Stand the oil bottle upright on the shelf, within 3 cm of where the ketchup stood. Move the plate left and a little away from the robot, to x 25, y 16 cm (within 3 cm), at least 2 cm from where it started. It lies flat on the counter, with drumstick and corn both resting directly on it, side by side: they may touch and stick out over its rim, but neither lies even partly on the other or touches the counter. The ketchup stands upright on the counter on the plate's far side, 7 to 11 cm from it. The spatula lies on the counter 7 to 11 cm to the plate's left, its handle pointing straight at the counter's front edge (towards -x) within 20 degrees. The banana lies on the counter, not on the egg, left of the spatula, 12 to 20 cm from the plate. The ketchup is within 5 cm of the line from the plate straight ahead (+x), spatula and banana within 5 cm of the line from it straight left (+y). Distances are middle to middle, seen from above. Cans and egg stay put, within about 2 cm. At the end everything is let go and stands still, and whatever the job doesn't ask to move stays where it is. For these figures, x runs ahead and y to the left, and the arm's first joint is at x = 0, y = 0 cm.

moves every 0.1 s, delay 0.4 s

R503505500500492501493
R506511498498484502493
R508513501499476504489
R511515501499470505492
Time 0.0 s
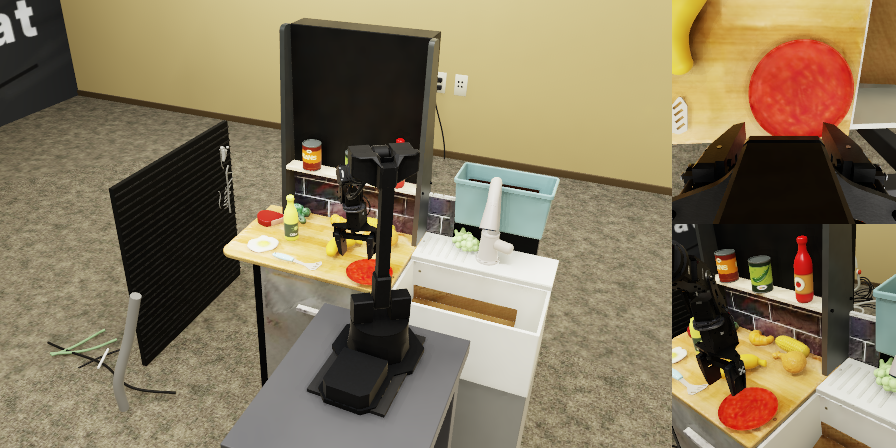C529 R512676537508600495408510537056

R511516501499471504489
R510516501499473504493
R508513499498478504492
R508511498498484503495
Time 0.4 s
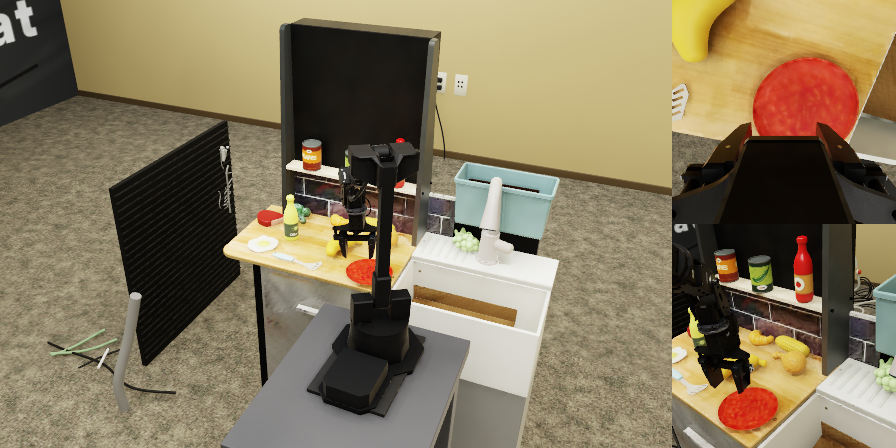C529 R514678539506600500400506507045

R506509498498488503495
R504508497498492502500
R503505497499497501500
R502503496
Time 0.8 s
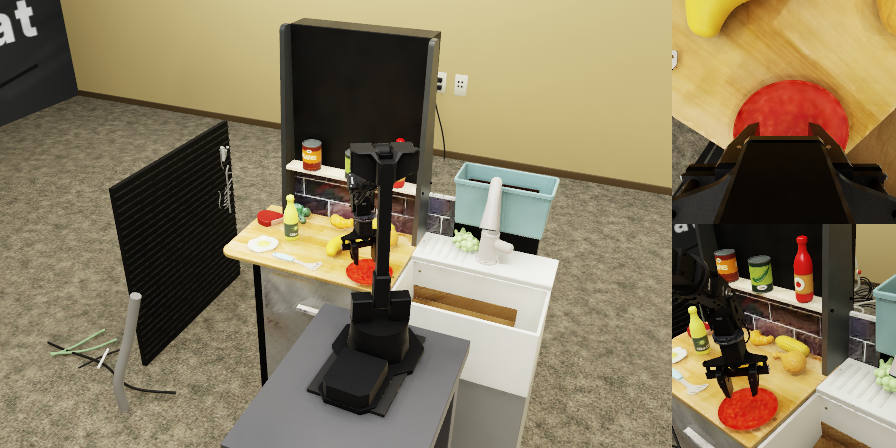C529 R517682541503600502405503468034

R502503496
R502503496
R502503496
R502503496
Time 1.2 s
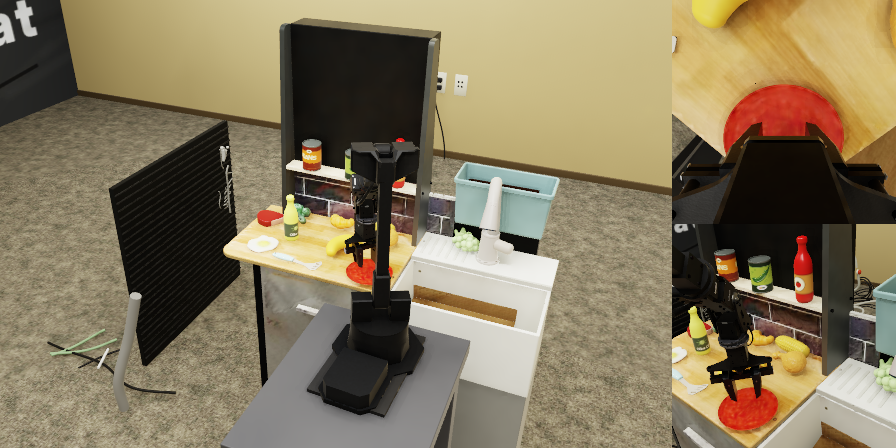C529 R518684542501600502409502458031

R501503497
R501502498
hold
hold
hold
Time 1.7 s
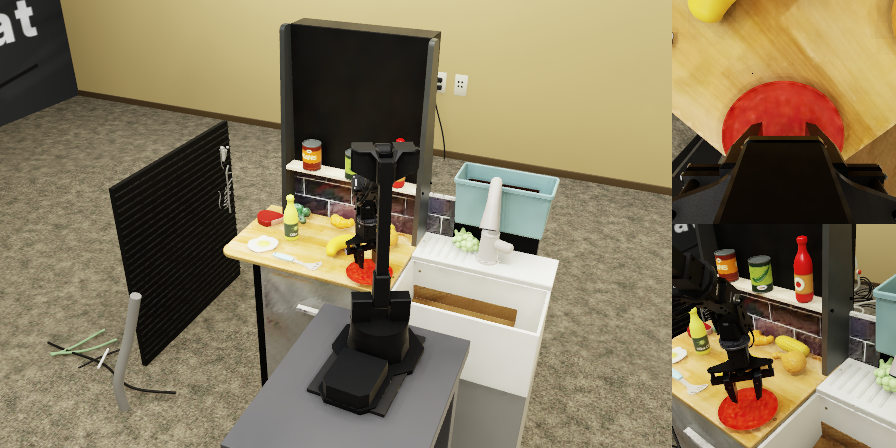C529 R518684541501600501409501458031

hold
R500505500
R499511500
R499511499
R499508500
R495503508
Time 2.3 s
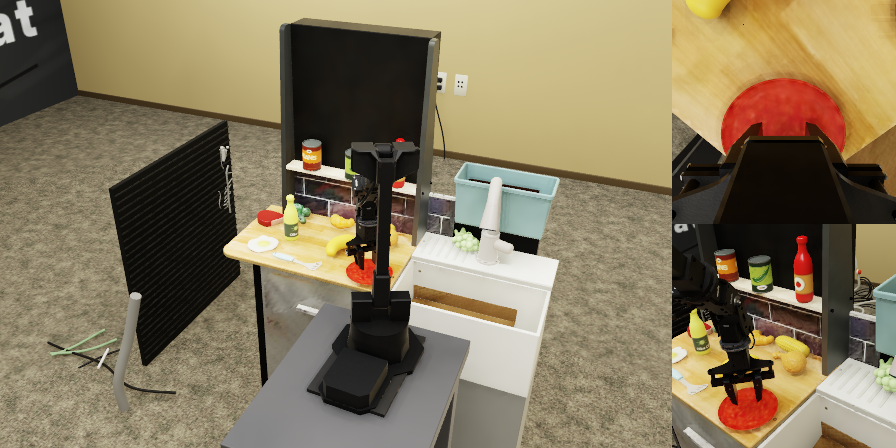C529 R518685541501600501409501458031

R492500515
R491502515
R490502515
R490502513
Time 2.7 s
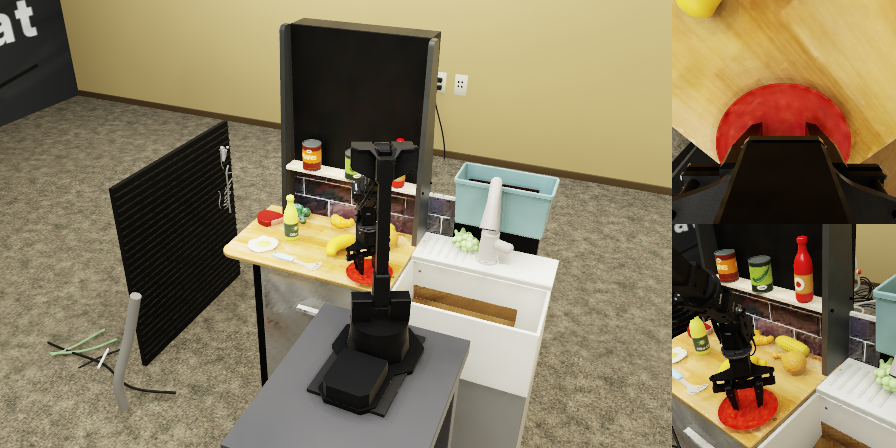C529 R518688541500600501409501458031

R490502513
R490503511
R491503510
R492502508
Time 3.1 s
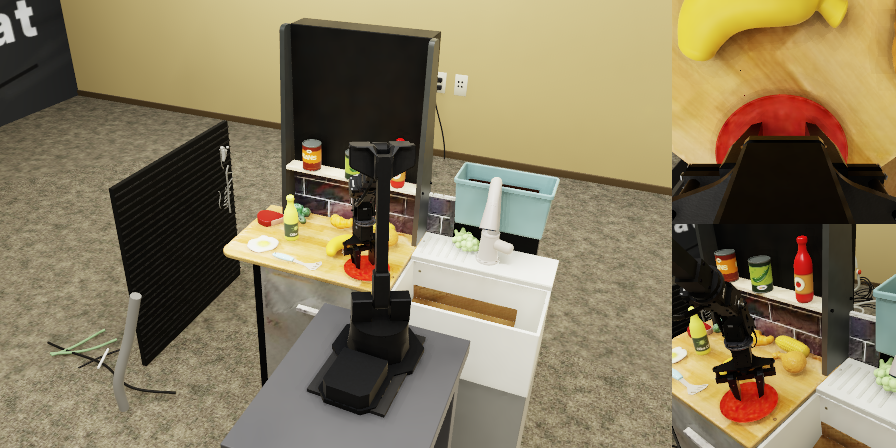C529 R516688547500600502409501458031

R493502506
R494503502
R495503499
R496502498
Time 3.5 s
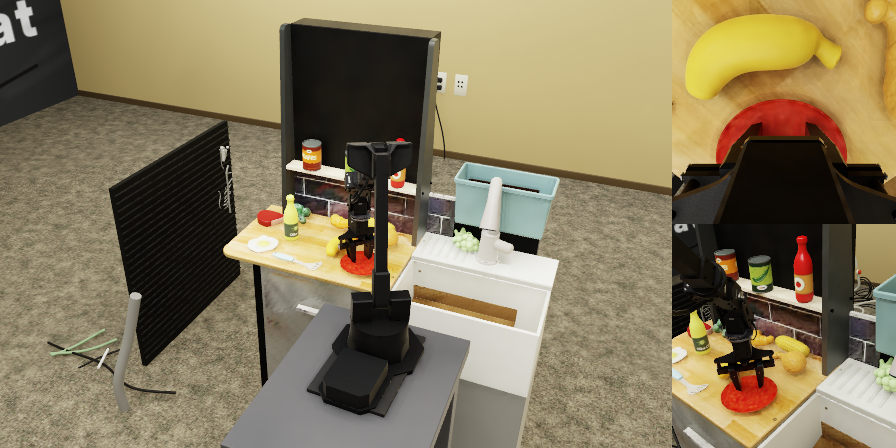C529 R514687553500600503409501458031

R496502498
R496502498
R496502499
R497502498
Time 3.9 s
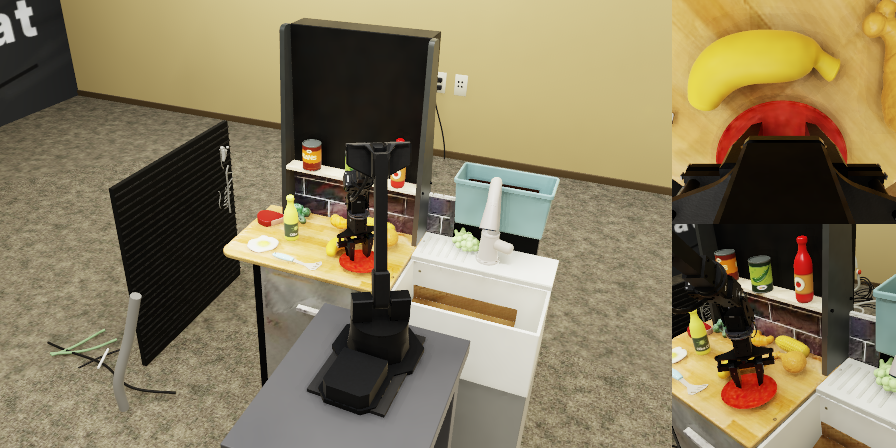C529 R513687554500600503409501459031

R497502499
hold
hold
hold
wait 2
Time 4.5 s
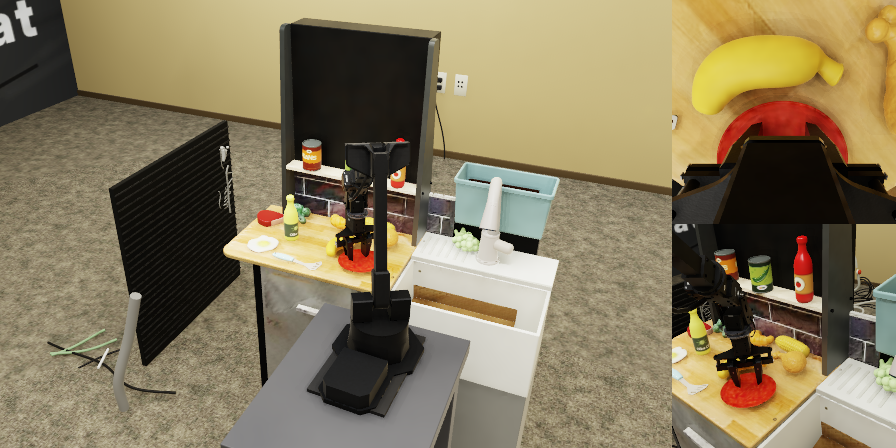C529 R513687554500600503409501458031

R501488501501498500500
R503477502502497499500
R516467509511490493508
R527462514519482488508
R532466517522480487514
R534474518523479486511
R531481514519482487511
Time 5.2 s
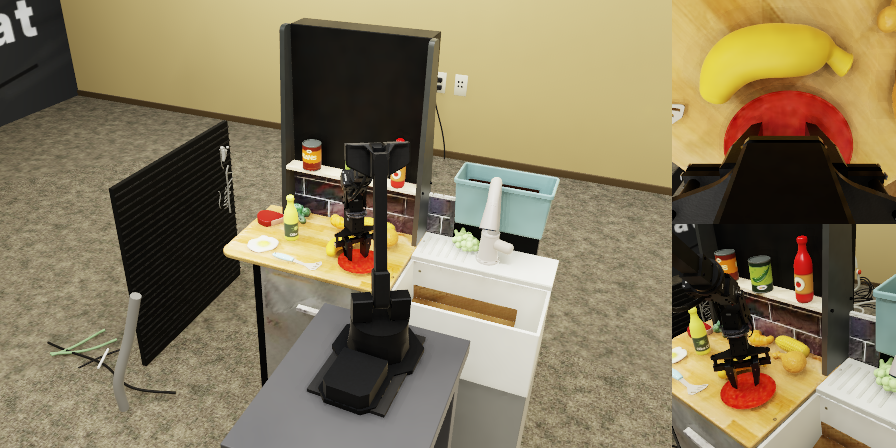C529 R513685553502600500411502455032

R526485512516486490507
R520495509510491493506
R516502507506495496500
R511501504503498498500
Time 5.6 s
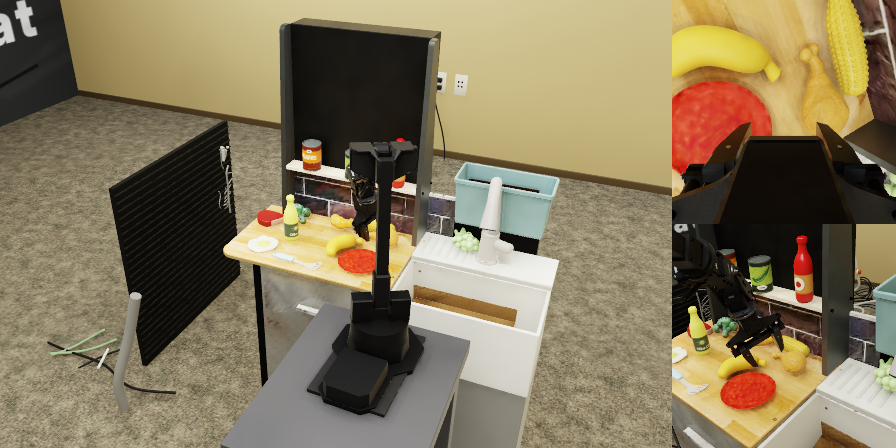C529 R523674560515594531432533434048

R508498501
R506496500
R506496500
R506496501
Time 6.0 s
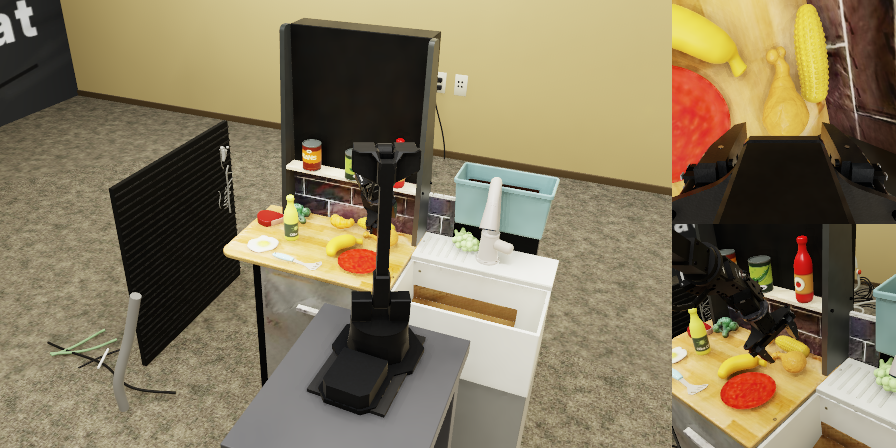C529 R528673564517588544444546431055

R506496500
R505496500
R503497501
R501499501
hold
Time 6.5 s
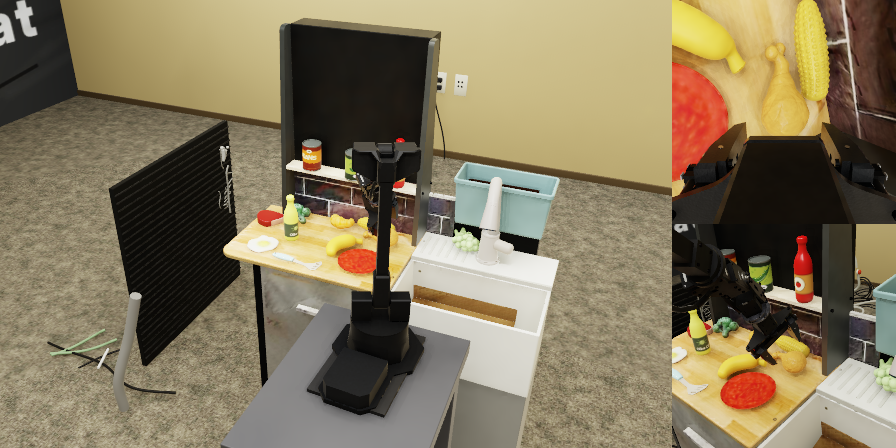C529 R529674564518588544445546430055

hold
hold
hold
R501508507499501502500
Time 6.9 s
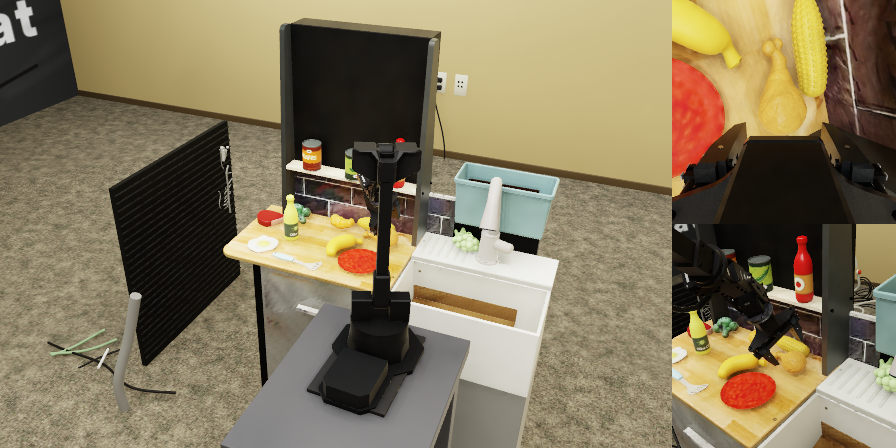C529 R529674564518588544445546430055

R502517514497501504500
R503523512495501503500
R503522510495500502500
R503516507497500502500
R503511505
R502507503499501501500
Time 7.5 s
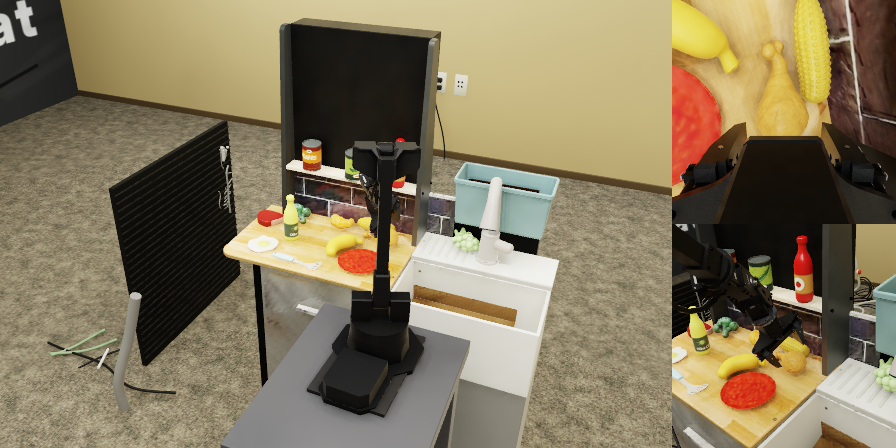C529 R530677566516589542444543429055

R501506503
R501504503499501501470
R501502502499501501470
R500501501499500500481
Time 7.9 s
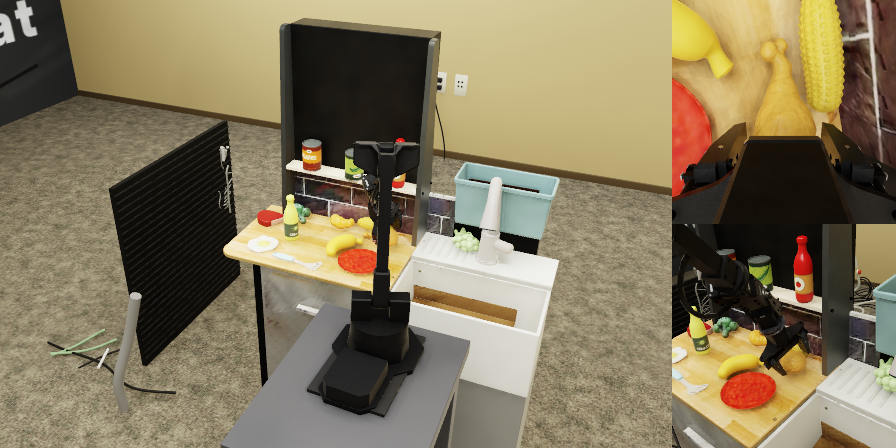C529 R531683568515591538444540428055

R500501500500500500482
R500501501500500500482
R500501501499501500482
R496490492
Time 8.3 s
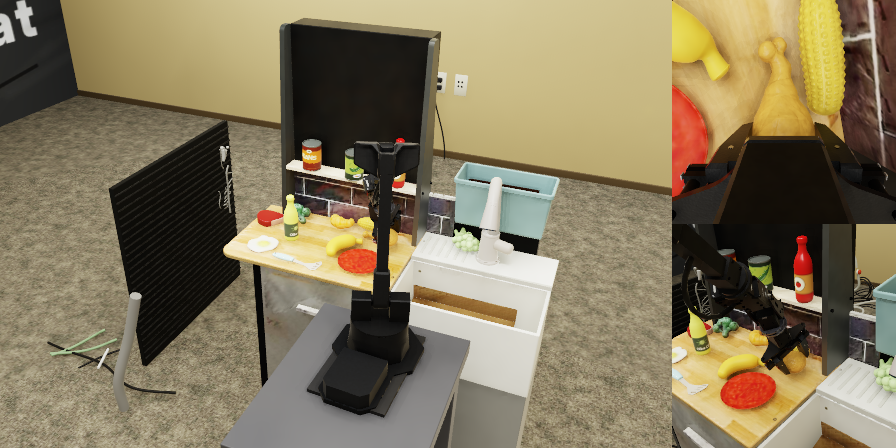C529 R531684569514591538443539428044

R492478483498499500490
R490474480
R487478480501500501490
R491489486
R495496494
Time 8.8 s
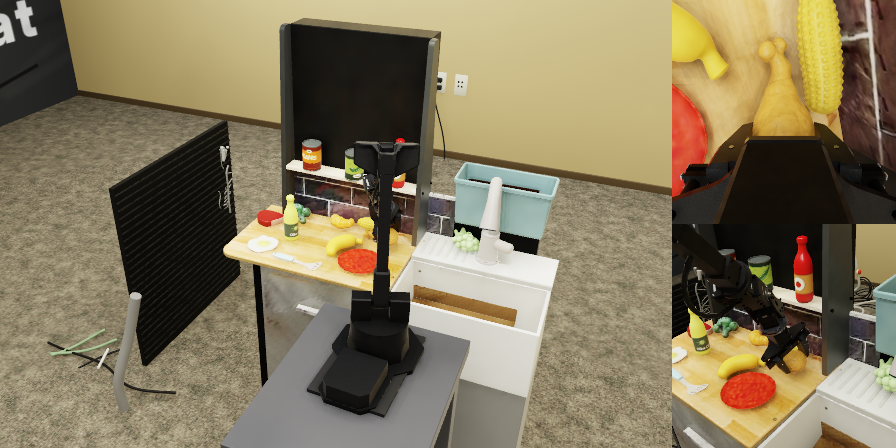C529 R531682568515592537443539428043

R497500497
R497500497
R497500497
R498500497
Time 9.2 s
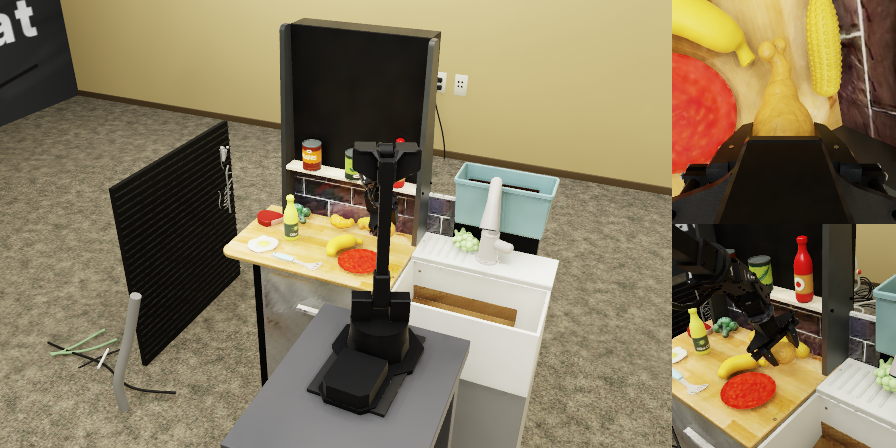C529 R529675563514591538443539428043

R498500499
hold
hold
R494499491500506499490
R490498483500512499490
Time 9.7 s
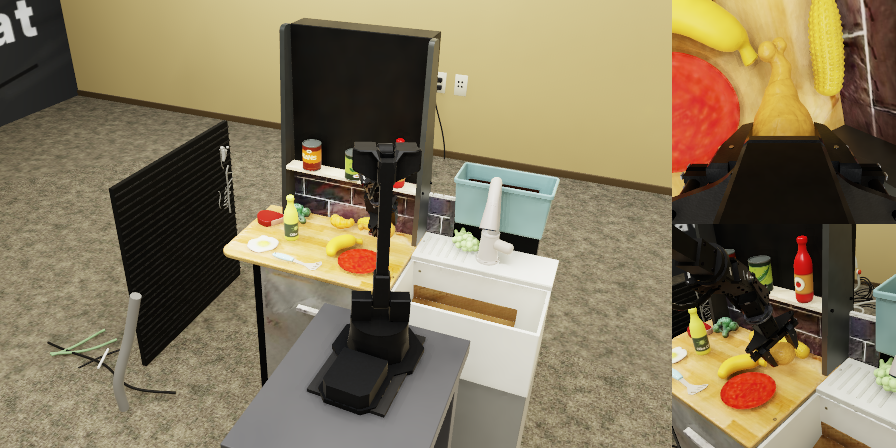C529 R528675562514592538443539427043

R482497474500515498490
R478496469501521498490
R475499468501520498490
R475501469501518499490
R482511478499512499490
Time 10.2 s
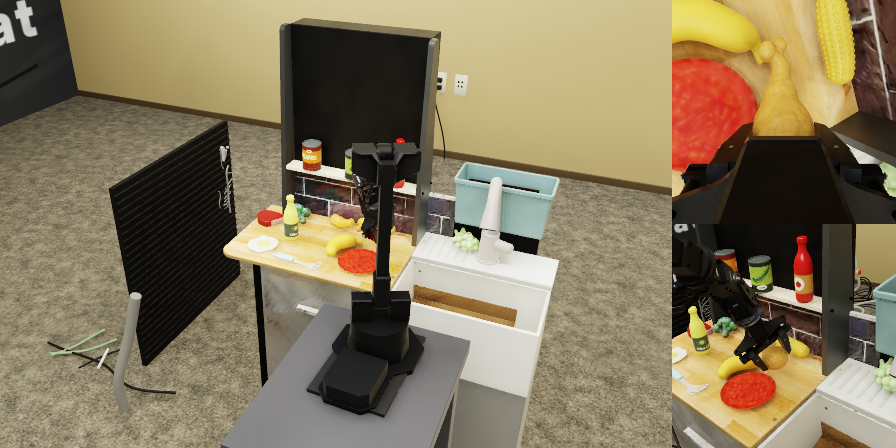C529 R525675557519592535432538437043

R488518489500505500490
R496518495
R498516498
R499510501
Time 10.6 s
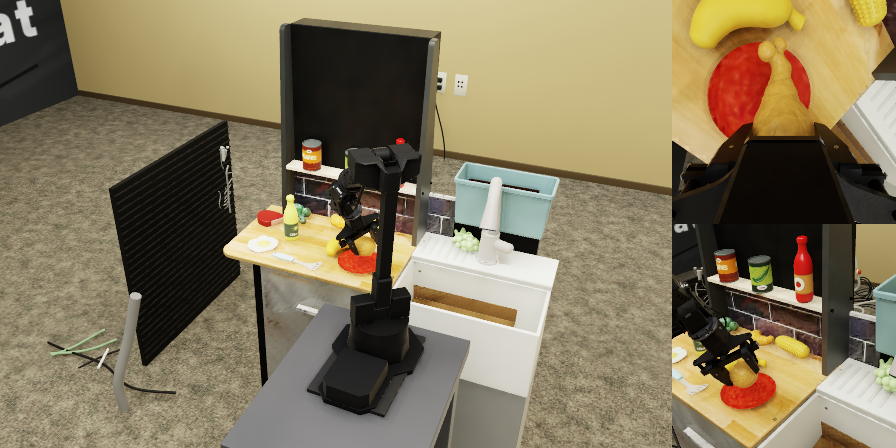C529 R517675544528592528416538461043

R500508501
R500504502500499500514
R500503501500499499513
R500502501500499499510
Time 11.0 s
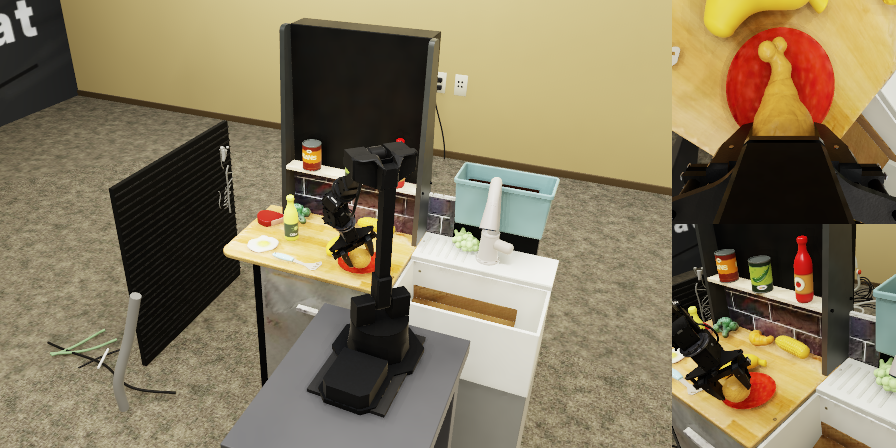C529 R514680541530592526414538467043

R499502502
R500502501
R499501501
R500501502
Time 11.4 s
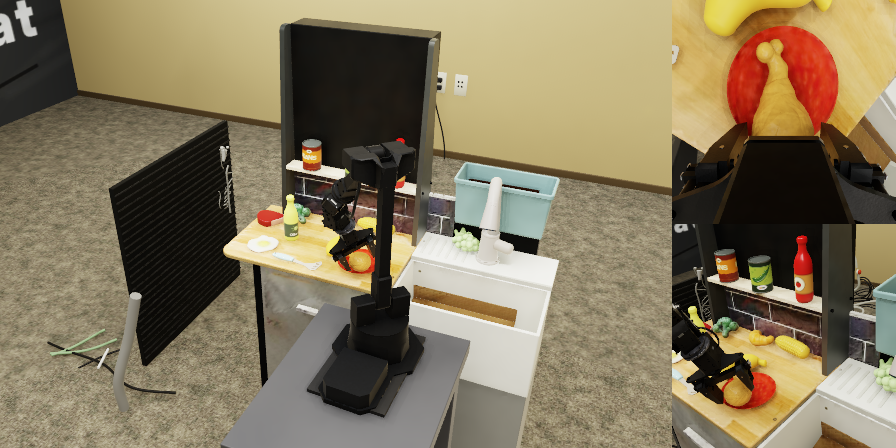C529 R514682541530592526414538466054

R500501501
hold
hold
hold
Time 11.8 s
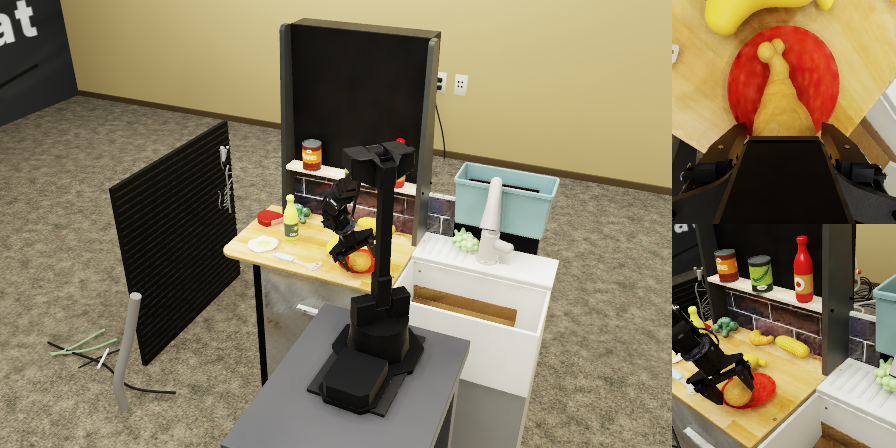C529 R514682541530592526414538466055

R495487499
R492475498501500501500
R492470499501498500500
R493469504502495499500
R501481517504488496493
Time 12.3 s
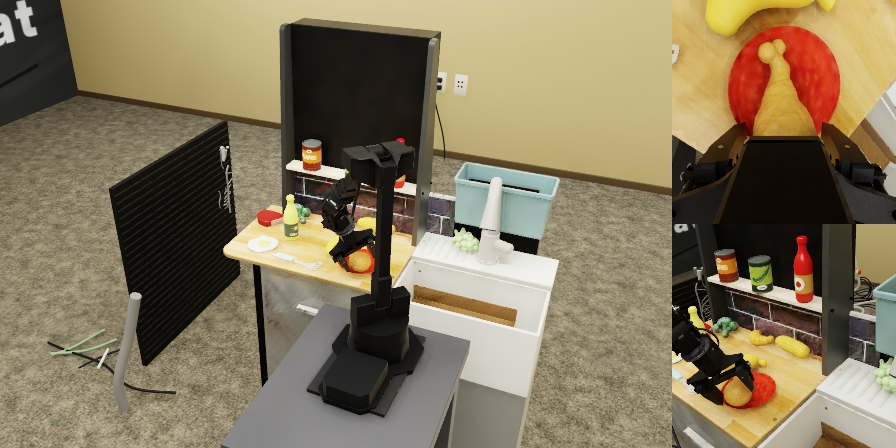C529 R514682541531592526414538465055

R509492530506482493493
R514498534506481492492
R516501534505483493495
R518503537506480492492
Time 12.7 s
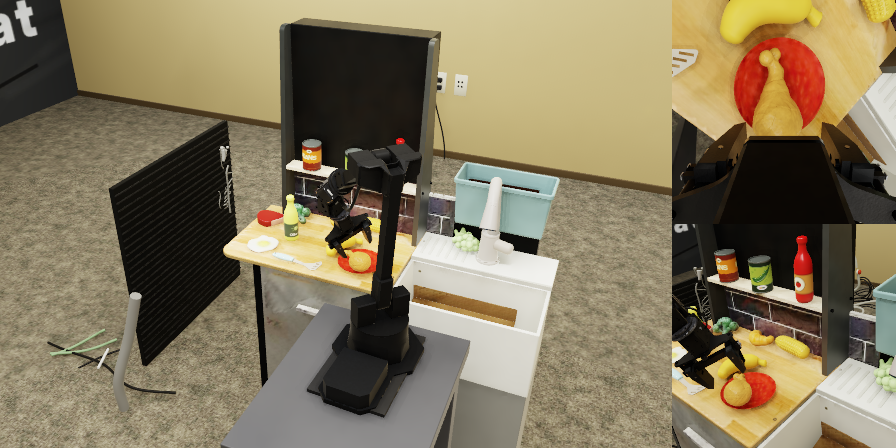C529 R512672541531590529418541460054

R520504541507478490494
R519505534505484492494
R516506527503488495500
R512507518502494497500
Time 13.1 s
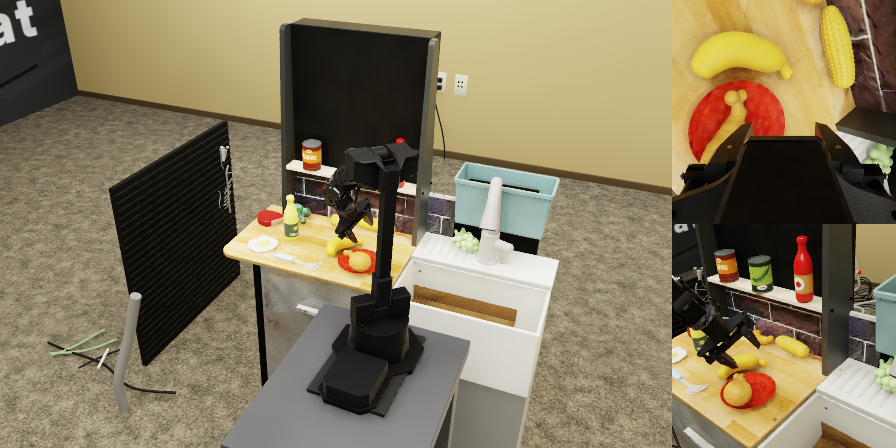C529 R515671555529584547438554442044

R510507511
R505504505
R504500503
R503499502
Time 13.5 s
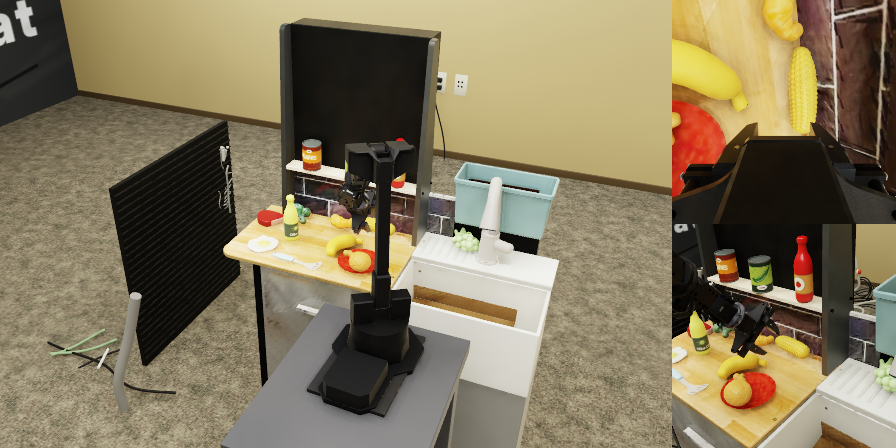C529 R520673568523577559459563434038

R503499501
R503499501
R503499501
R503499501
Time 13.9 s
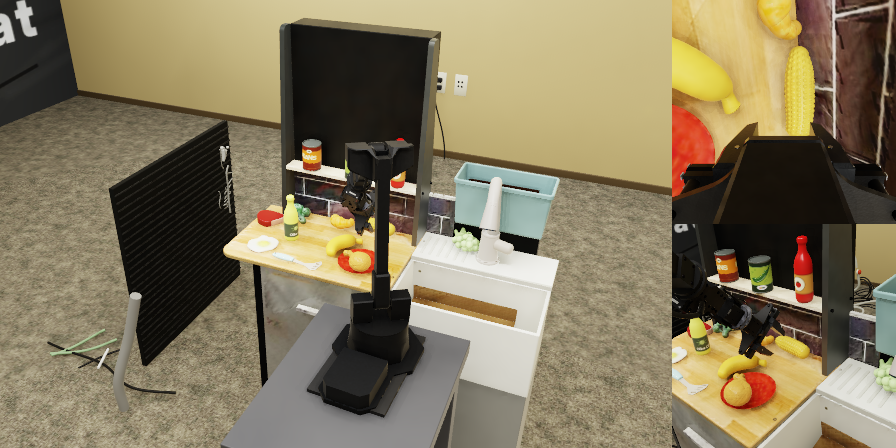C529 R521674570524577560462564433037

hold
hold
hold
hold
R503508505501499500500
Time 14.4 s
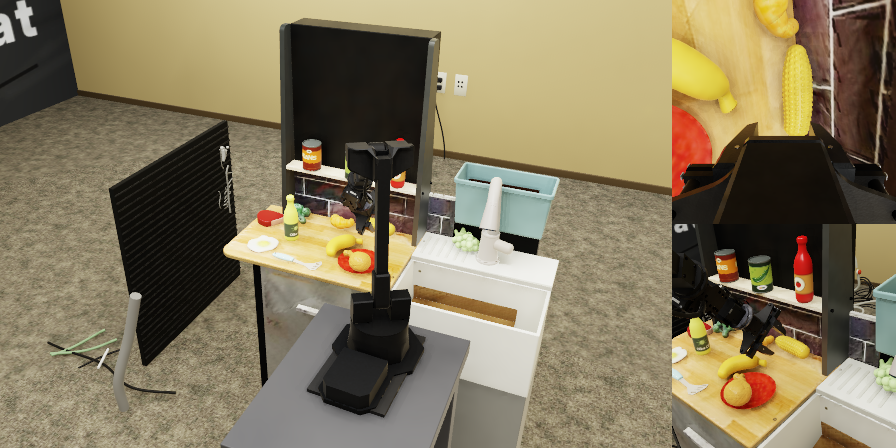C529 R522674571524577560461564434037

R507517510502500499500
R511521516
R512521520
R510516518
R508513513499500501500
R504508509
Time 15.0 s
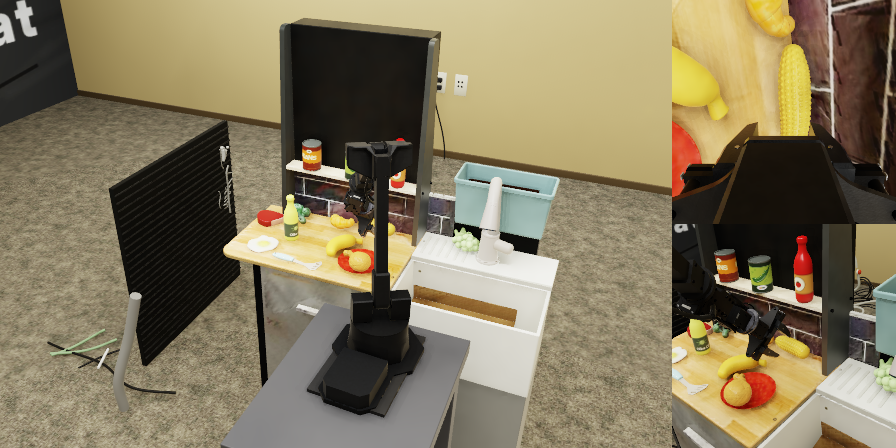C529 R524678574524575562461566435037

R503506507498500500500
R502505504
R501504503498500500500
R502502501498500500473
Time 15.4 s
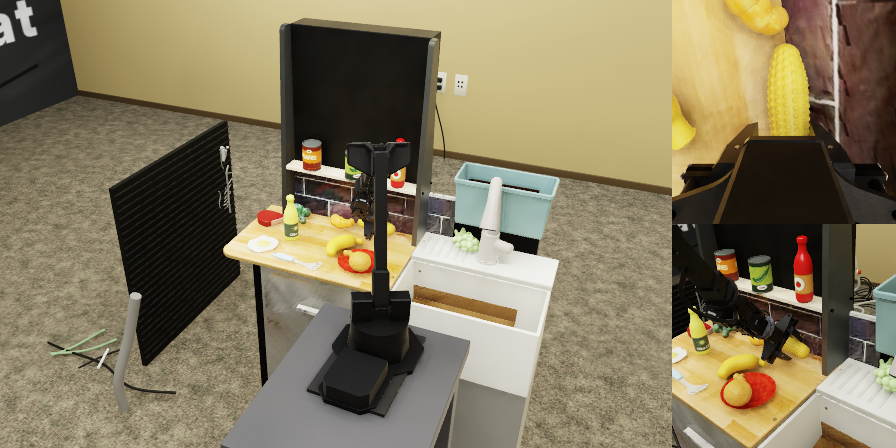C529 R527684581524575561460565435037

R501501500499500500473
R501502498499501500480
R500501499500500499481
R500501498500500500481
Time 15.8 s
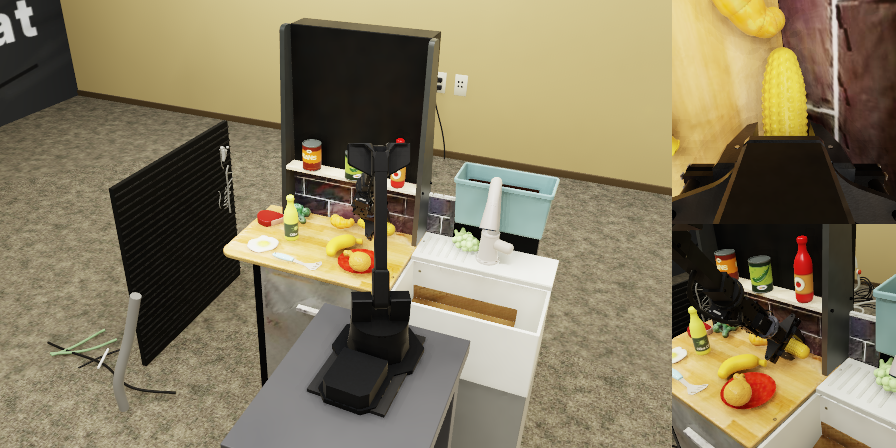C529 R527685583523576560461564434034

R500501498499500500482
R498494489500500499490
R496488480500500498490
R490482473
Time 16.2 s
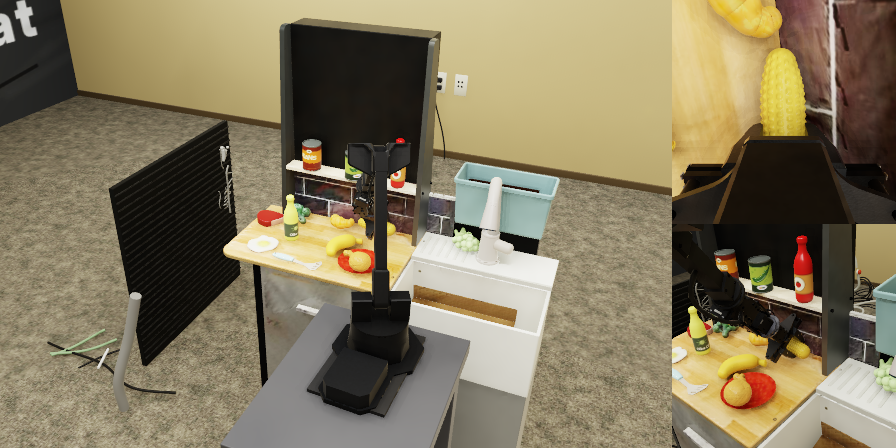C529 R527685583523576560460564434029

R485478472
R484478478
R487480485500499500490
R493488493
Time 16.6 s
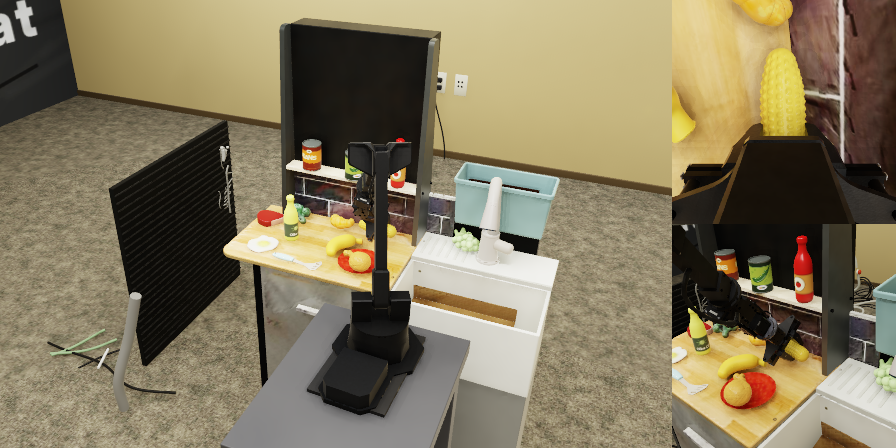C529 R527684578524577559460563434029

R496494497
R498499498
R499499497
R498499498
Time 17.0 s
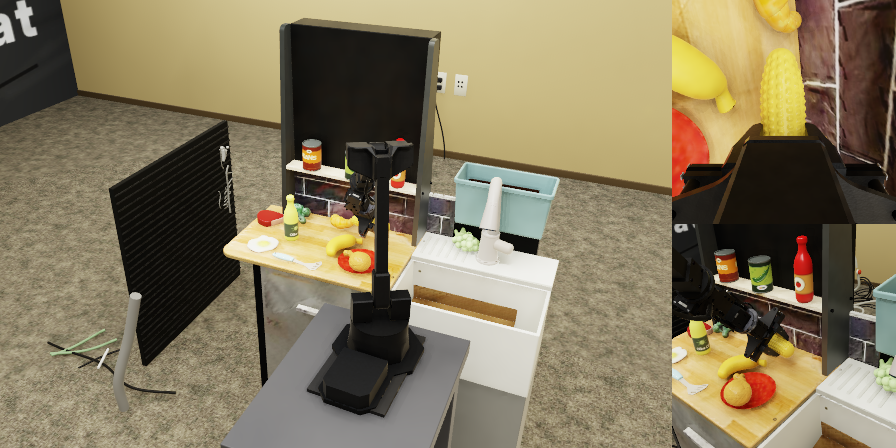C529 R523676571524577560460564434029

R498499498
R499499498
hold
hold
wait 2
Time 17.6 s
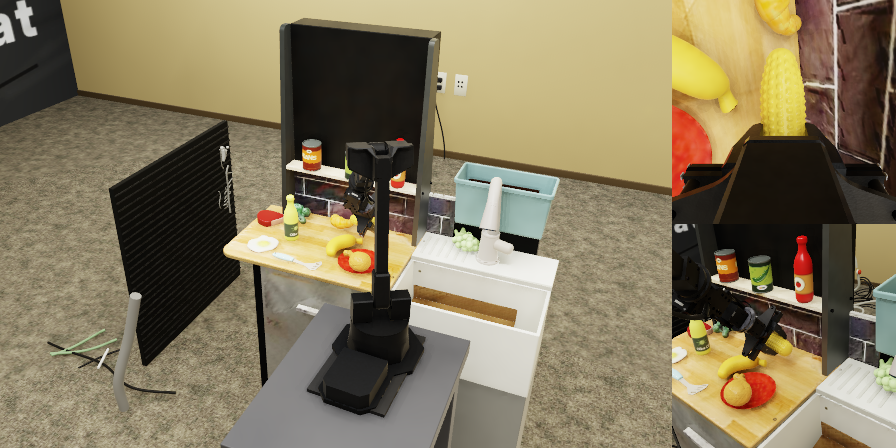C529 R523676571524577560461564434029

R501498498497503503490
R503496497495505505490
R502495492492506509490
R502495486488508512490
R505494480484512515490
R504493477480514517490
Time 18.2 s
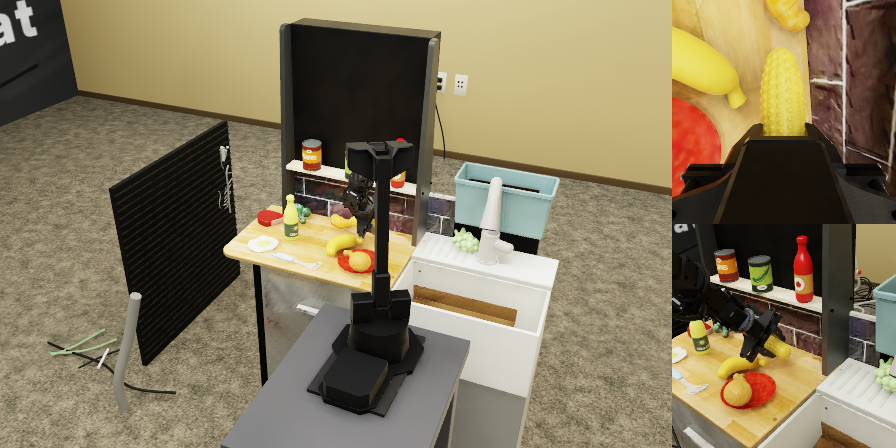C529 R522676568523580555459560431029

R505499476479515518490
R505506476479515518490
R505513483486510512490
R505518491493506506490
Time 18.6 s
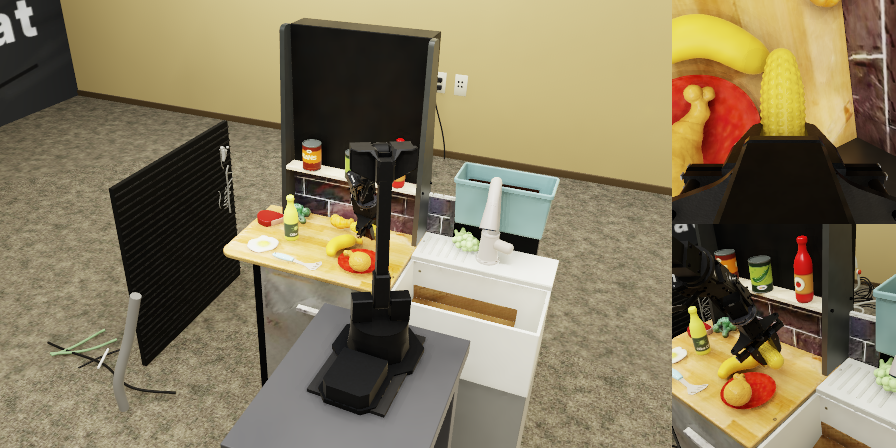C529 R522676560513594532441533426029

R503517496497503503490
R502513500
R502509501
R501507501
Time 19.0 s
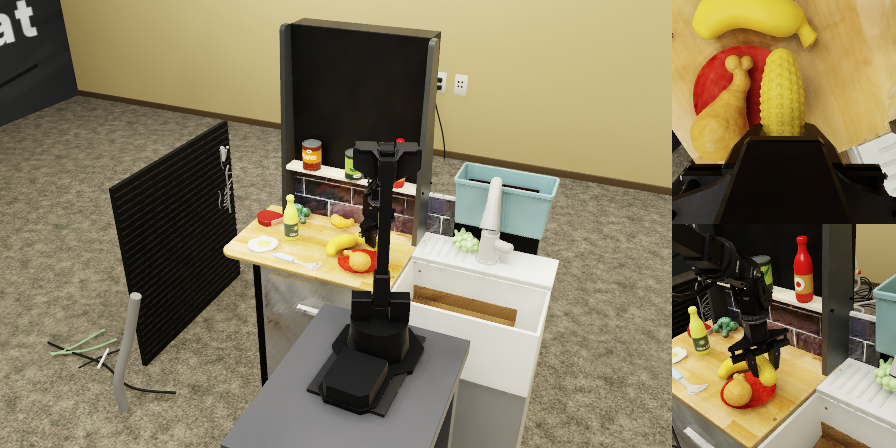C529 R523677552498600508427504432029

R502505501500501500514
R502503502500501500507
R502502502
R502501502
